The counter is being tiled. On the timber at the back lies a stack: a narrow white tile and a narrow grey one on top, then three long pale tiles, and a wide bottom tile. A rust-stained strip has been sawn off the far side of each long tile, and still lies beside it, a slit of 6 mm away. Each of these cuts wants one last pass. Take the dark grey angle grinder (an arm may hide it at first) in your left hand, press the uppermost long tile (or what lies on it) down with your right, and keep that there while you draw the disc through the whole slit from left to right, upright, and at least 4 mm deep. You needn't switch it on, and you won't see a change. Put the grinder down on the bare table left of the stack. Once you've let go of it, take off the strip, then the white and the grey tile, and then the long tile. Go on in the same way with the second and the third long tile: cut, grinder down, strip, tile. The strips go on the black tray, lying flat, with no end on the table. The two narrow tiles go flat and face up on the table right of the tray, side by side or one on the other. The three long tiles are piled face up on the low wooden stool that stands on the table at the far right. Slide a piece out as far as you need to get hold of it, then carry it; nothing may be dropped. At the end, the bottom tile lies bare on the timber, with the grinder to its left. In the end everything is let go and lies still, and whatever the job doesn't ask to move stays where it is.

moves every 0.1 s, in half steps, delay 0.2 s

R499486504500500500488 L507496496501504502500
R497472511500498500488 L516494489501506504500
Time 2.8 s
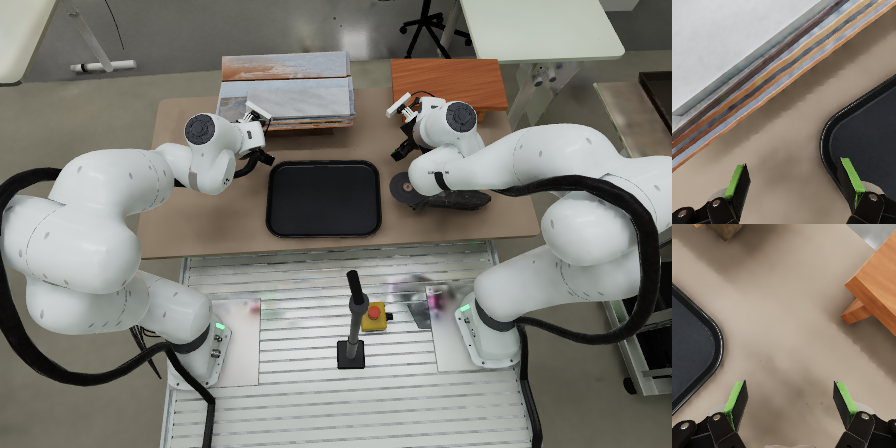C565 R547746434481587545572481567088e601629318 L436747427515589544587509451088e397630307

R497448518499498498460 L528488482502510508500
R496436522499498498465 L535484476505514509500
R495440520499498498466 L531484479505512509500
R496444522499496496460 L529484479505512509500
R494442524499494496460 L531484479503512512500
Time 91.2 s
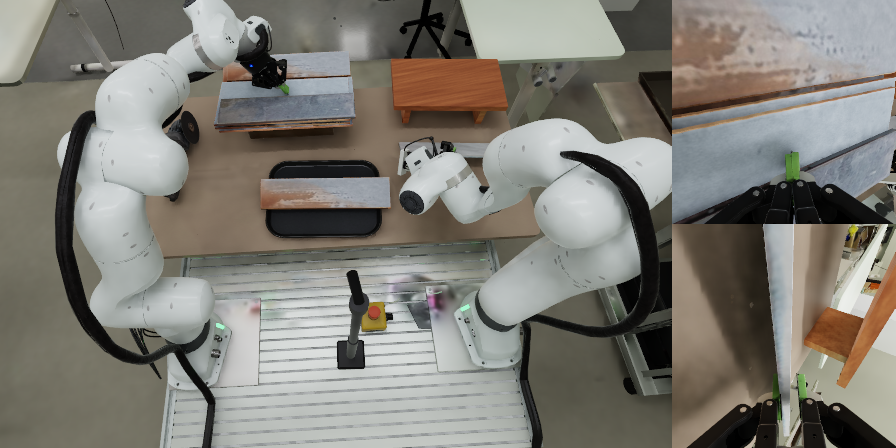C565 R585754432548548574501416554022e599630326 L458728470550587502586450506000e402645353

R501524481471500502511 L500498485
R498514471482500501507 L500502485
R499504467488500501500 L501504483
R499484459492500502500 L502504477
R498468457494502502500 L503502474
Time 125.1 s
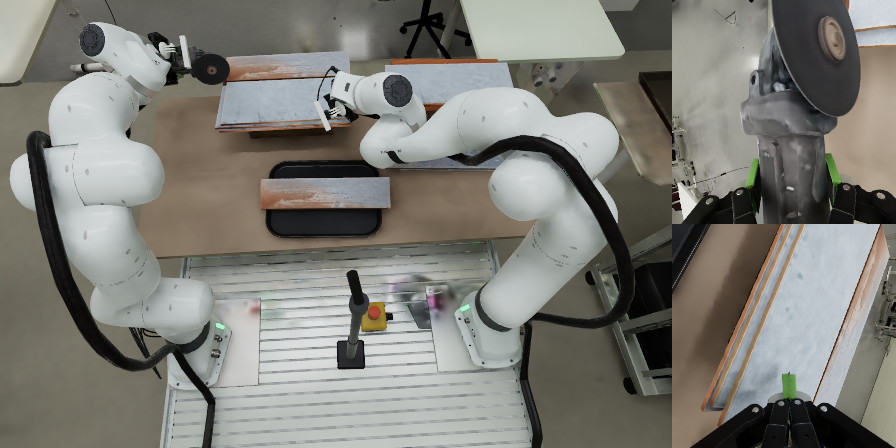C565 R493724457459571557458430558000e585635341 L375718488513578561515559421062e395637340

R499514504 L511474526510516499490
R499516504 L510476528510516497490
R501514504 L505476526508512498490
R501510502 L507474519507508496490
R501512502 L507470519508508498490
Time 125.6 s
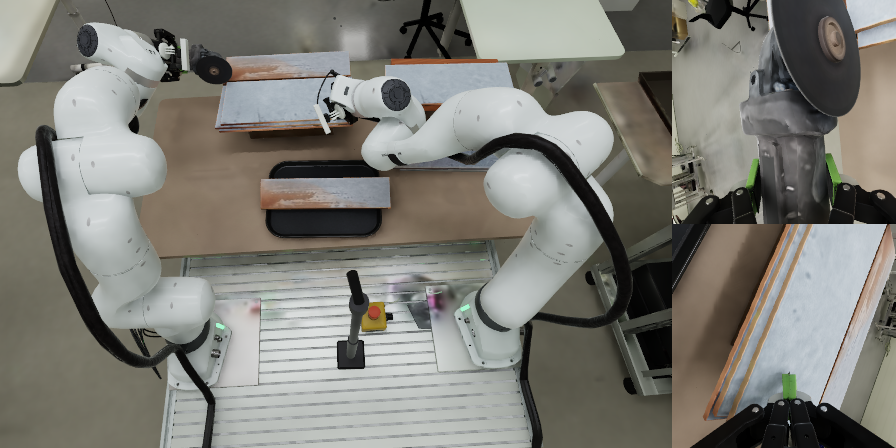C565 R493727457459571557458430557000e583636343 L378719495524575562500564423062e394641346

R501514502 L505472519508510498490
R501514504 L505474517508508498490
R501512504 L501472512505502496490
R501512502 L502470508
R499510502 L502468506
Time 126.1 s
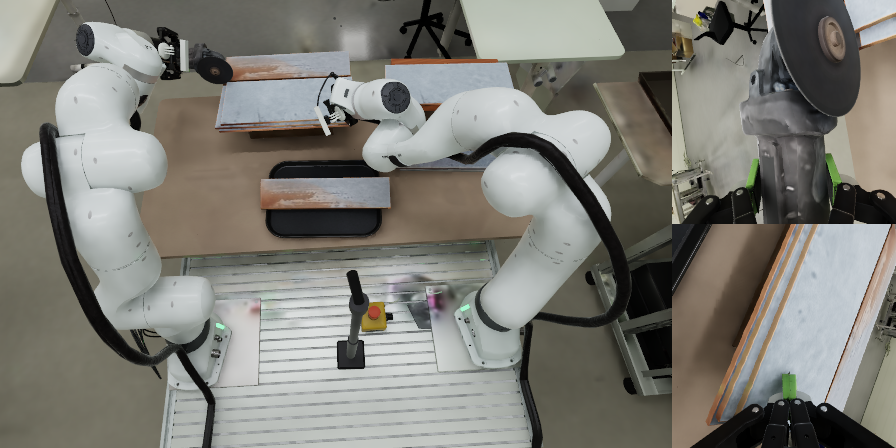C565 R493729457459571557458430557000e583636344 L379720498529573562494566425062e393642349

R501508502 L500470506
R501508502 L499470504
R501508502 L502470506
R501508502 L501478502
R501508502 L500492500
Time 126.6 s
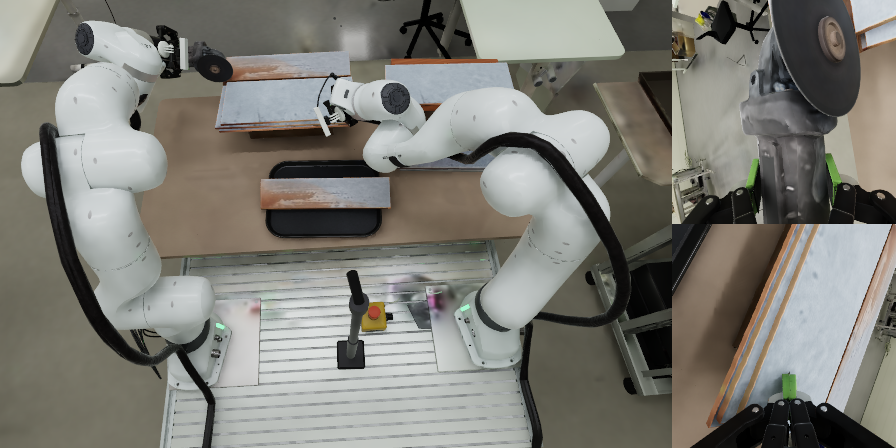C565 R493729457459571558458429557000e582637344 L379718498529572563495567426062e393642349

R501508502
R501508502
R502508501 L501496502
R502508501
R502508501
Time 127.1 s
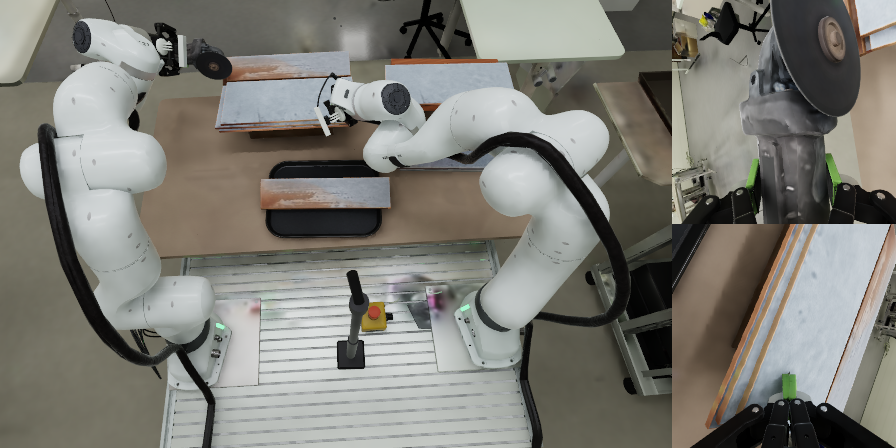C565 R493729458459570558459429557000e582637344 L379717498530572563495567426062e393642348

R502508501
R502508501
R502508501
R502508501
R502508501 L500504500
R502508501 L498508501
R502508501 L496518501501498498490
R502508501 L494524502
R502508501 L498524501
R502508501 L502518501
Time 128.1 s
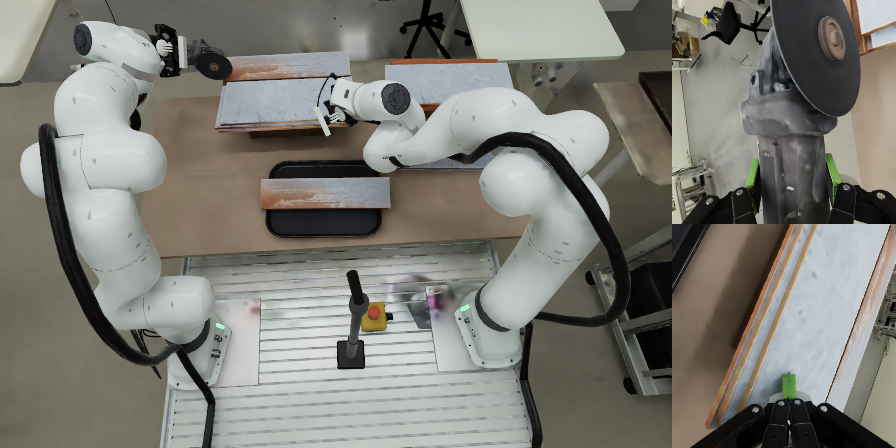C565 R493729458459570558459429557000e582637344 L379717499530571564496567426062e393642349

R502508501 L515508502
R502508501 L525506501
R502508501 L534502501
R502508501 L538500502
R502508501 L552500500
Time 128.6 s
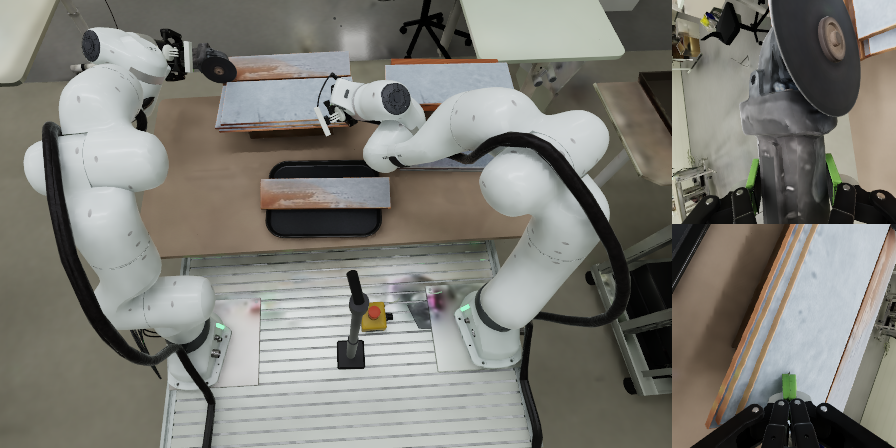C565 R493729458459570558459429557000e582637344 L381722499530571564497568427062e393643350

R502508501 L565502500
R502508501 L546502500
R502508501 L542502501
R502508501 L544502500
R502508501 L571502501
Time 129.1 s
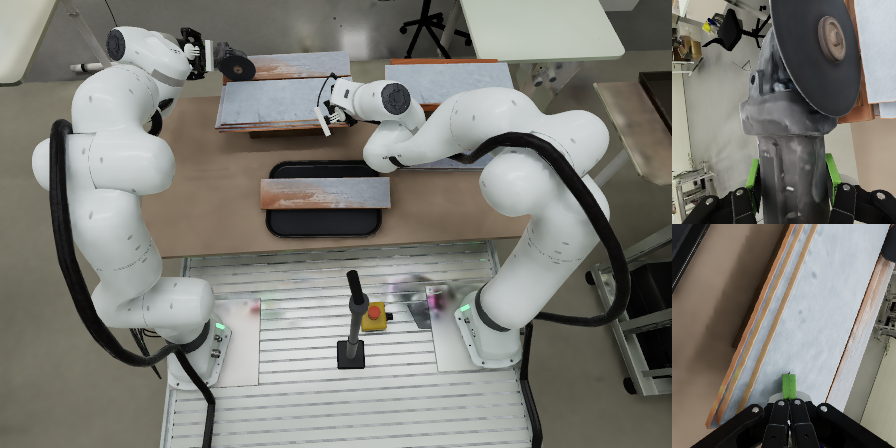C565 R493729458459570558459429557000e582637344 L396721500530570564497568427062e397643349

R502508501 L554500501
R502508501 L540500501
R502508501 L540502501
R502508501 L571502503
R502508501 L555502503
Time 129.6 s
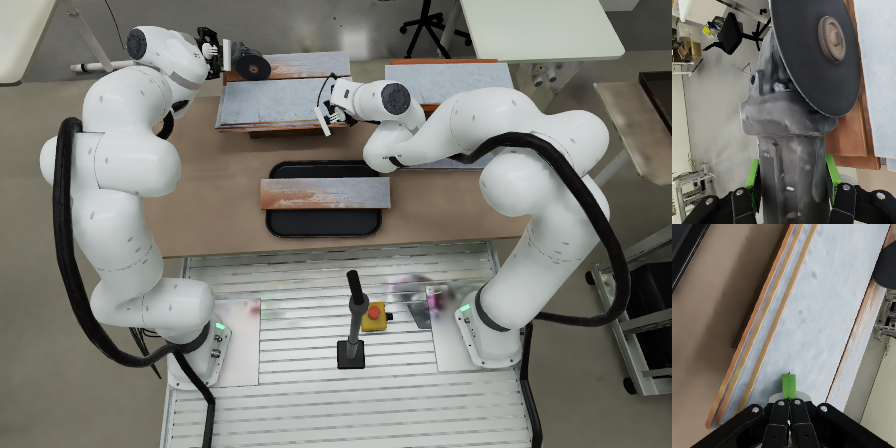C565 R493729458459570558459429557000e582637344 L408722500530570564497568427062e399643349

R502508499 L542504503
R502508499 L541502505
R502508499 L570502505
R502508499 L560502506
R502508499 L543502506
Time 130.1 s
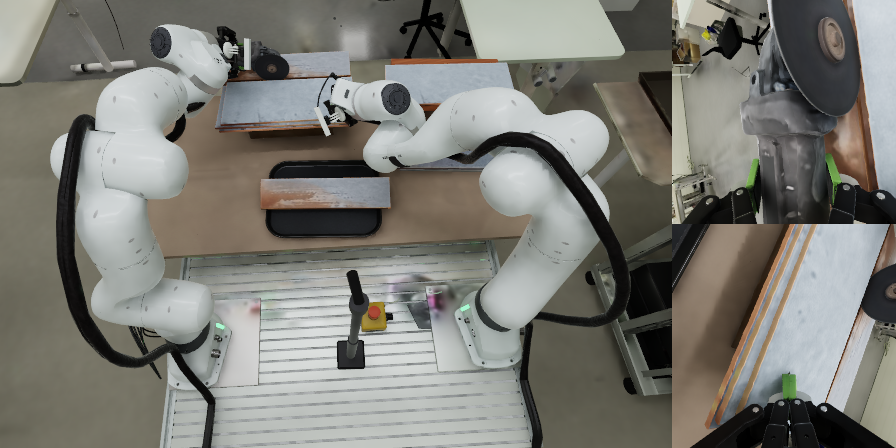C565 R493729458458570558459429557000e582637344 L424722500530571564497568426062e403643350

R502508499 L545504506
R502508499 L571500507
R502508499 L557502505
R502508499 L545504504
R502508499 L545502506
